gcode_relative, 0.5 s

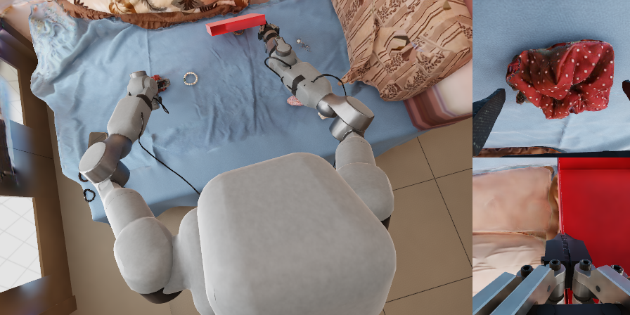R 817 -285 153, 94 -1 -34, 1 100 0, 2. L 716 248 22, 53 0 -85, 1 100 0, 99. Camera 70 33 1137, 18 -5 -98, -26 -96 0

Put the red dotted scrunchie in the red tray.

T1 G91 G1 X-105.9 Y0.1 Z-3.4 A0.0 B0.0 C0.0 S0.0
T2 G91 G1 X5.1 Y1.3 Z-7.9 A0.0 B0.0 C0.0 S58.9
